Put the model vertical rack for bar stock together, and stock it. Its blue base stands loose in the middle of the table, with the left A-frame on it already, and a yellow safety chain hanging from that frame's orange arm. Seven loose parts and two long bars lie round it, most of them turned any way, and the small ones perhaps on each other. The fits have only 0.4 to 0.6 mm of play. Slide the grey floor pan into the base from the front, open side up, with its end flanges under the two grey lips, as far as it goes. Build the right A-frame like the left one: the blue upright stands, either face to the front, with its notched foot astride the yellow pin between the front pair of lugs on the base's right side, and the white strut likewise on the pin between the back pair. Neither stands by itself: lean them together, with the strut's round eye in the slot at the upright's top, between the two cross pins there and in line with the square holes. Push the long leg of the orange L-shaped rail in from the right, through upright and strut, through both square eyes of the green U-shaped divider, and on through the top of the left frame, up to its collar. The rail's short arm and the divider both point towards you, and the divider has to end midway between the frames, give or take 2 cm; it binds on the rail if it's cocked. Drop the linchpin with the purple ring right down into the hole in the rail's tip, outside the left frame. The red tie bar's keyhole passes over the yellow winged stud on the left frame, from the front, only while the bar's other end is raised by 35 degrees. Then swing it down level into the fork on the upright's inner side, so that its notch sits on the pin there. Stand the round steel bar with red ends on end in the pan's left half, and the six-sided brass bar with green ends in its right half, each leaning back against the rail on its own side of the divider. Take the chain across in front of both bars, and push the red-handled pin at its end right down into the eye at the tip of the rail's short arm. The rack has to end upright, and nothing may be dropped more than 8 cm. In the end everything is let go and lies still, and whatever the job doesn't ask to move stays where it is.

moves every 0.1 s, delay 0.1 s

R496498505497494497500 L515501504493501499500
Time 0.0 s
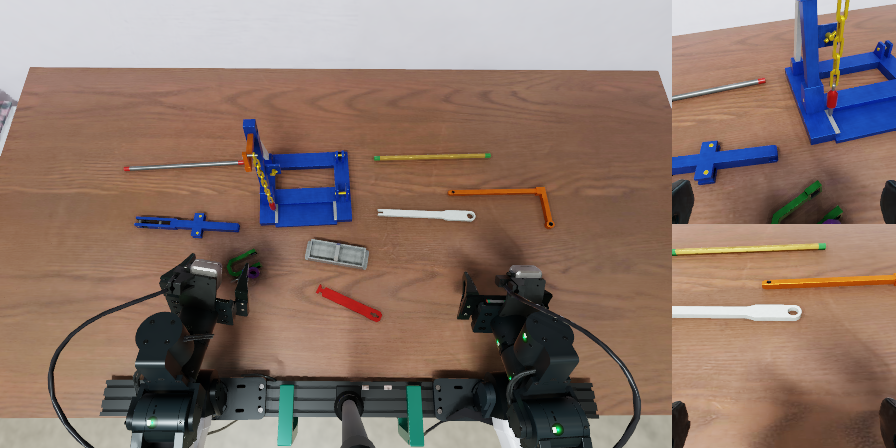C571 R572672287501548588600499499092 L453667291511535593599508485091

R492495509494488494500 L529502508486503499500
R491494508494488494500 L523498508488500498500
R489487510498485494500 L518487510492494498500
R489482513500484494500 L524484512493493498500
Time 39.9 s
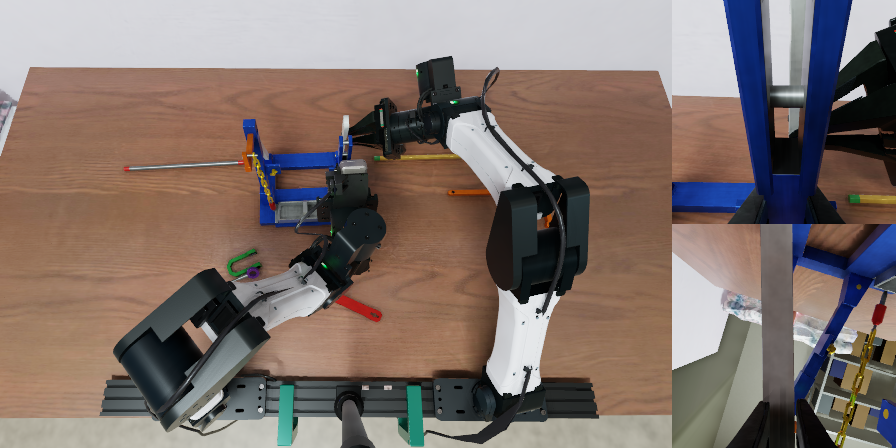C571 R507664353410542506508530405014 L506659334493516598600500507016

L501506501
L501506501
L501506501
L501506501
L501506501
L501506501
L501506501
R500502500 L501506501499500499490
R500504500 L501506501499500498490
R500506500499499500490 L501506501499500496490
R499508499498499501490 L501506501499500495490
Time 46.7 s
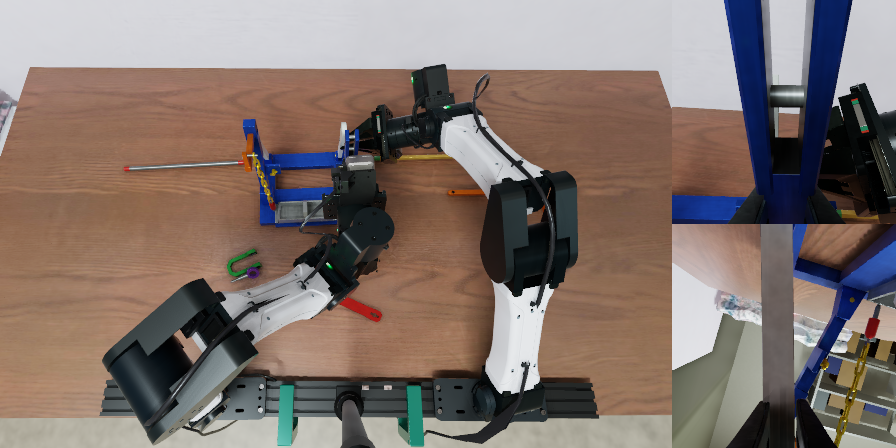C571 R506670353409541503510529405013 L509653333494513599600498506016

R500505502497502499490 L497510500
R500504502497502499490 L500504500
R500504502498501499490
R500502502
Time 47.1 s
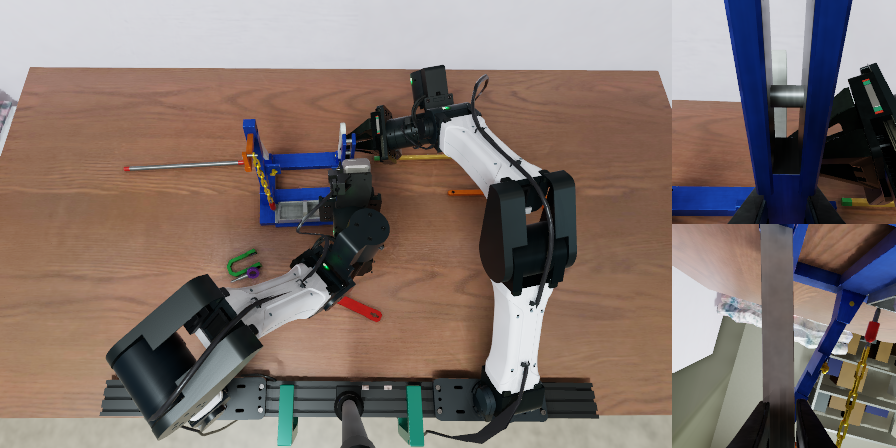C571 R506671353409542503510529405013 L508656333494515599600500506016

hold
hold
hold
hold
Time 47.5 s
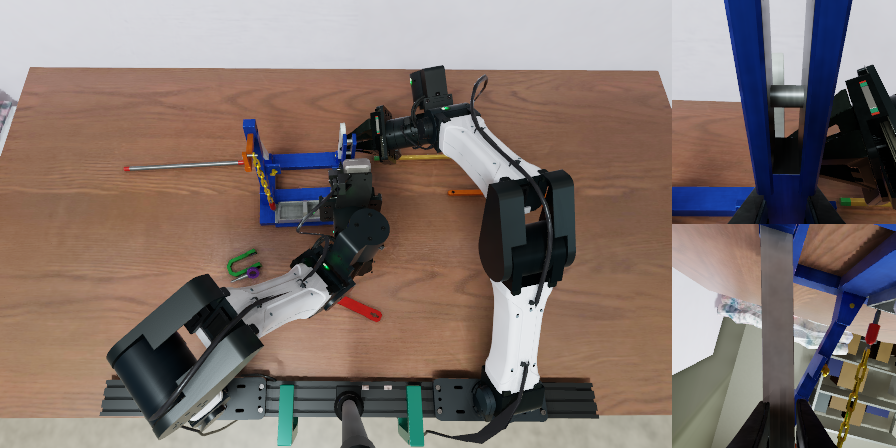C571 R506671353409542503510529405013 L508656333495515599600499506016

R500498501
R500498501
hold
L498502501
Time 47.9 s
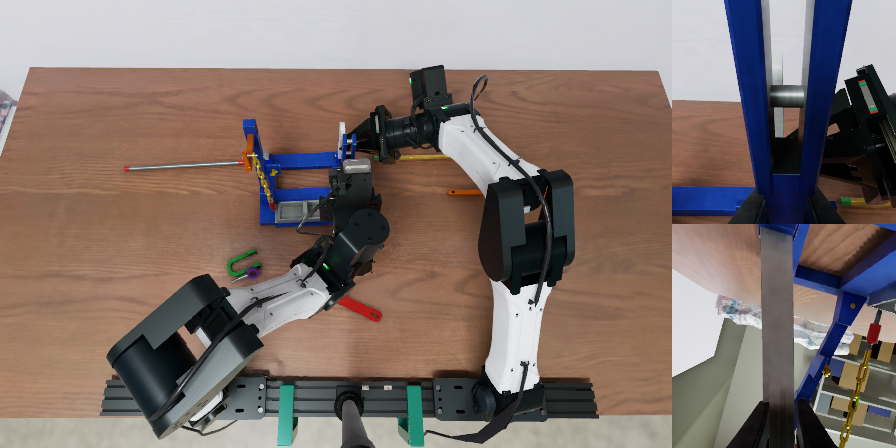C571 R506671354409542503509528404014 L508656333495515599600500506016

L497505502
L495507503
L496507503499499501490
L498504502
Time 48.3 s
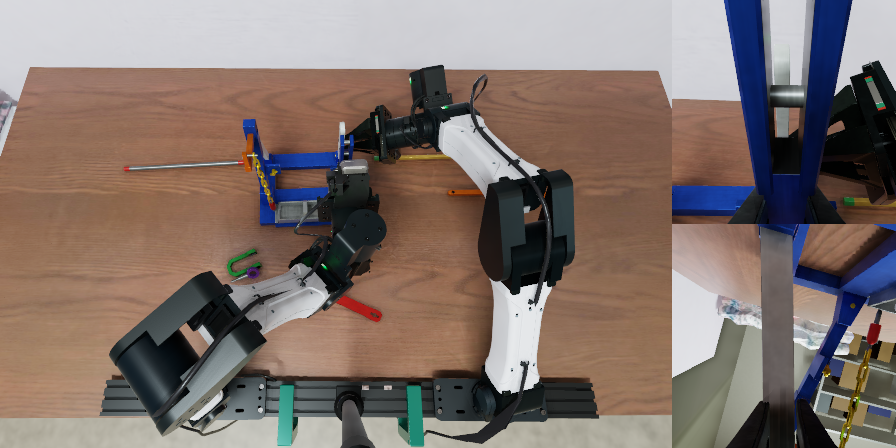C571 R506671354409542503509528404014 L507658334494515599600499506016

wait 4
L500500500
L500500500500500499490
L500501501
L500503501
L501505501499500499490
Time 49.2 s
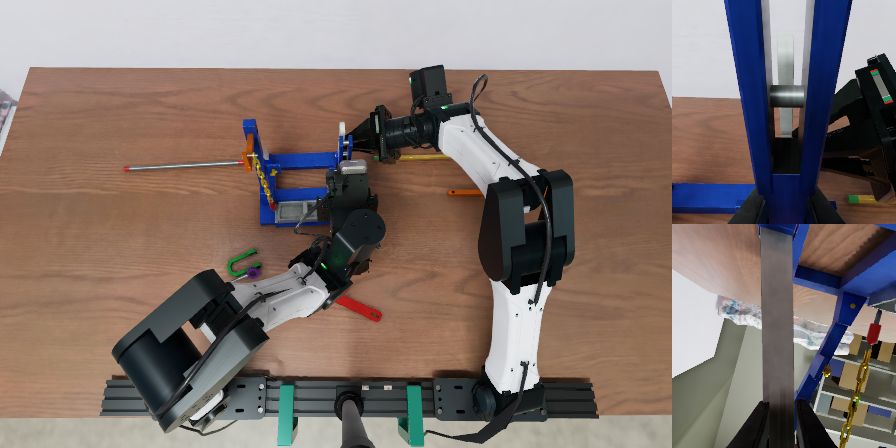C571 R506671354409542503509528404014 L506659334494516599600500506016

L501507500
L501506500
L501506500
L501506500
L501506500
L501506500
L501506500
L501506500
L501506500
L501506500
L501506500
L501506500
L501506500
L501506500
L501506500
L501506500
L501506500499500497490
L501506500499499495490
L501506500499499496490
L502506500499500498490
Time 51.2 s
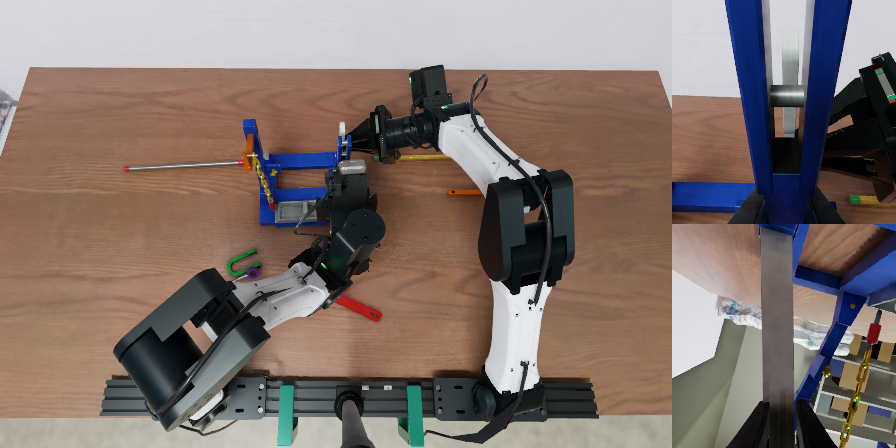C571 R506671354409542503509528404014 L506659334493516598600499507016

L503506500
L503506500
L503506500
L503506500
L503506500
L503506500
L503506500
L503506500
L503506500
L503506500
L503506500
L503506500
L503506500
L503493498501502499490
L504481496503503498490
L508476496503503498490
L512472497503503498490
L511474495503502499490
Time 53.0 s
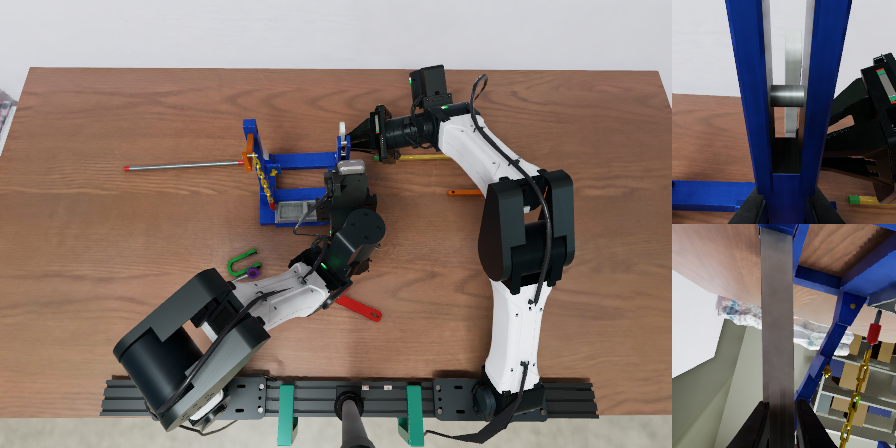C571 R506671354409542503509527404014 L506659334493516598600499508016

L510476495502501499490
L510479493502502499490
L510479493503502498490
L508479494503501498490
